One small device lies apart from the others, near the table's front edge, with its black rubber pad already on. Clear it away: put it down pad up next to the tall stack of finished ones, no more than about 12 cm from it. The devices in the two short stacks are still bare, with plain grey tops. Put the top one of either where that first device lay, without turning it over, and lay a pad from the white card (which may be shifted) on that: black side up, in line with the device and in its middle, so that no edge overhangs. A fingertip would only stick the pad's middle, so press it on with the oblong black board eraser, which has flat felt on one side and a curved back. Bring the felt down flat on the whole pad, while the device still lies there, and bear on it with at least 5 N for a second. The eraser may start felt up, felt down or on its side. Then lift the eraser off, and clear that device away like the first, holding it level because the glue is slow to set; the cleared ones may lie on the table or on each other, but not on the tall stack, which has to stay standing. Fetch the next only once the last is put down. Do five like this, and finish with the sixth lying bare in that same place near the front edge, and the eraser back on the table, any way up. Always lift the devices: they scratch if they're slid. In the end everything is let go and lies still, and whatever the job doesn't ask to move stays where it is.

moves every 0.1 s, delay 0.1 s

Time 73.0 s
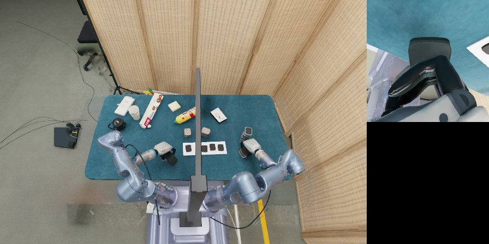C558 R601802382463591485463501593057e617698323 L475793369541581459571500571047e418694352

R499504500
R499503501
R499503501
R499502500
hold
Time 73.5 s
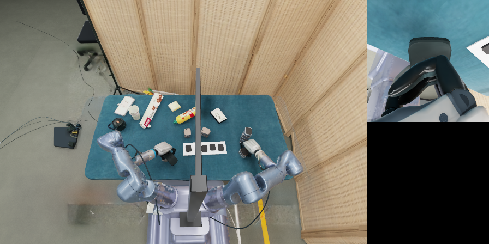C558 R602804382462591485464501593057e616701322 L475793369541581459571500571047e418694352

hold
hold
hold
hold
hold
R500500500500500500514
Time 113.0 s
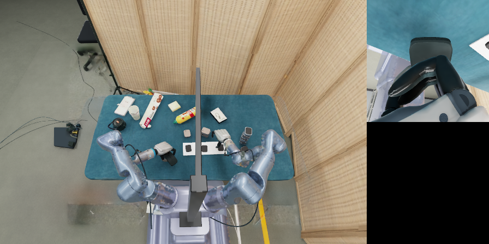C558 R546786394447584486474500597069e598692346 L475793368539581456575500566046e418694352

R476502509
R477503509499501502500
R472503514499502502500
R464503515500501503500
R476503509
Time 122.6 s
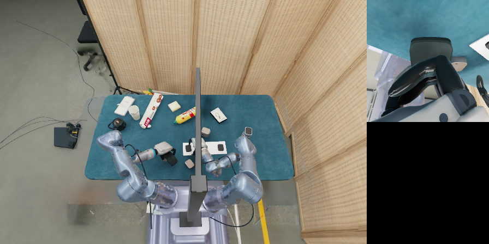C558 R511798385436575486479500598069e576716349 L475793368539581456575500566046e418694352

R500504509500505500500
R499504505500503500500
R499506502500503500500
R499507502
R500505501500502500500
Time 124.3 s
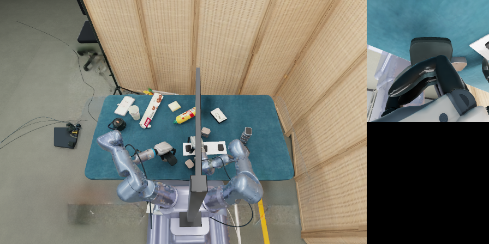C558 R507807392435575492488500599069e569723347 L475793368539581456575500566046e418694352

R496511500
R498506500
R500503500
R500501500500499500485
R500501500500499500485
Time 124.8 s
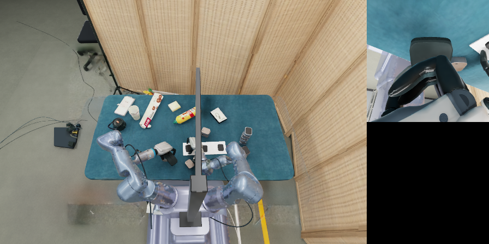C558 R506810392435575491487500599060e566725346 L475793368539581456575500566046e418694352

R501500500500500500477
R501500501500501500482
R501500501500500500487e495497503
R500500500500500500487e495496503
R501500500501500499487
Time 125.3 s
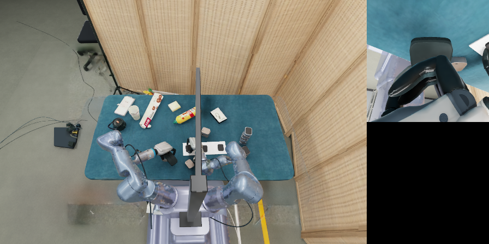C558 R506810392435575491487500599050e566724347 L475793368539581456575500566046e418694352

R500500500
R499496499
R499492500
R500480498500496501490
R501471494500493501490
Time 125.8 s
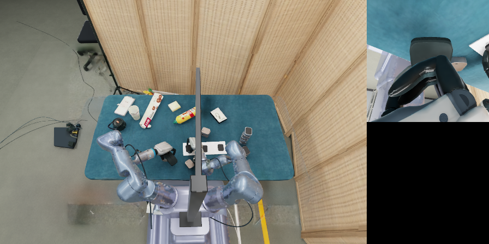C558 R506808391435575490485501599050e567723347 L475793368539581456575500566046e418694352

R503475484501489500490
R503483473501486500490
R503490472500487499490
R504495472500488499490
R504498468500486500490
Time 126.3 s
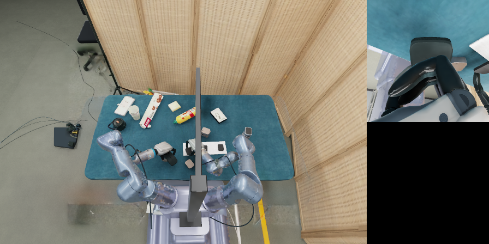C558 R506798379439575476463500593050e576714351 L475793368539581456575500566046e418694352

R504500469500487500490
R503504475500489500490
R502507479500491500490
R503508483500493499490
R502506487500494500490
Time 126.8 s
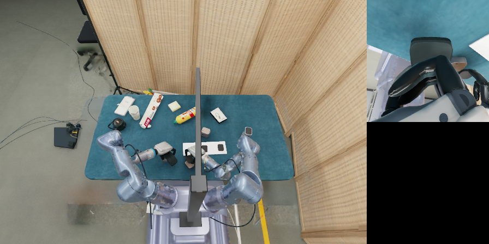C558 R508800367445575465446500584050e580713350 L475793368539581456575500566046e418694352

R501505488500495500490
R502504493
R501505497500498500490
R500507499
R500508498499498500490
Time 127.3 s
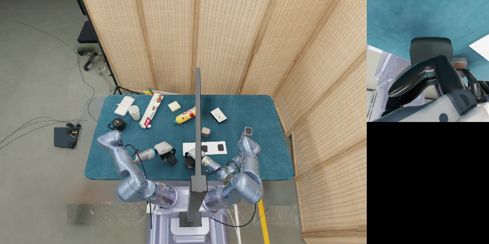C558 R508802364446575462441499581050e581714349 L475793368539581456575500566046e418694352

R500508497
R501505498
R500504498
R500505499
R500504499
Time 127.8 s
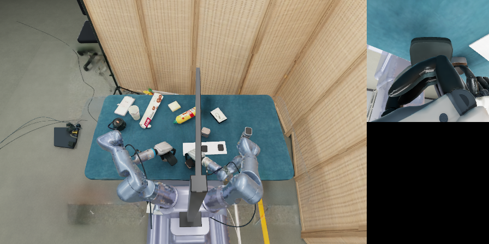C558 R508805363447575461440500580050e580715348 L475793368539581456575500566046e418694352

R501502499
hold
hold
hold
hold
hold
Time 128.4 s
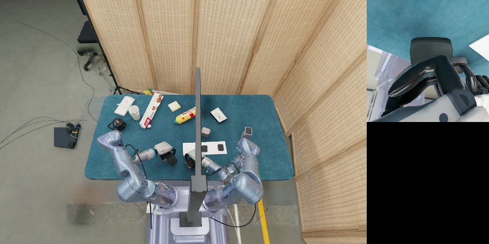C558 R508805363447575461440500580050e580716348 L475793368539581456575500566046e418694352

hold
hold
R499500499
R498500498
R498501498
R499501499
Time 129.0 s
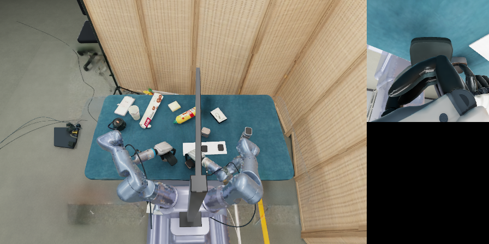C558 R508805363447575461440500580050e580716348 L475793368539581456575500566046e418694352

R499501500
R500502500
R499502499
R500502499
R500502499
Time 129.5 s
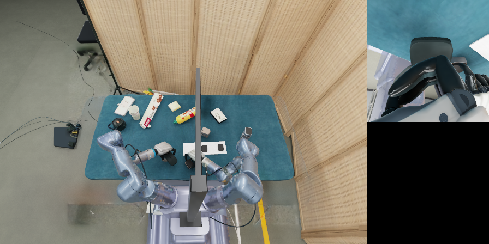C558 R508806363447575461440500580050e580717348 L475793368539581456575500566046e418694352

R500503499
R500503499
R500500500
R500500500500500500490
hold
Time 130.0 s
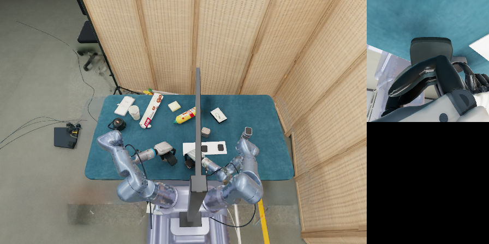C558 R507806363446575461440499580050e579717348 L475793368539581456575500566046e418694352

hold
R500500499500500500520
R500500499500500500520
R500500499500500500511
hold
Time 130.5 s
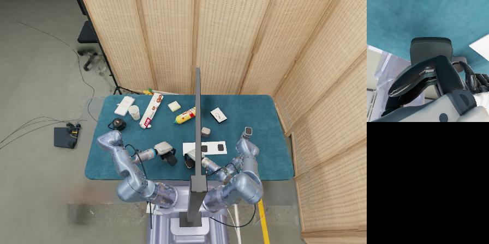C558 R507806363447575461440499580059e579717348 L475793368539581456575500566046e418694352

hold
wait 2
R500495500
R500490500
R501483503
R500479504
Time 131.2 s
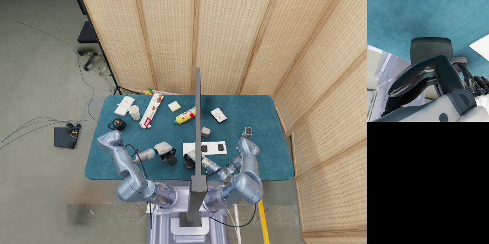C558 R507804362447575460440500580060e580716349 L475793368539581456575500566046e418694352

R500486504
R500495503
R501499502
R500499502
R500499502
R500499502
R500499502
hold
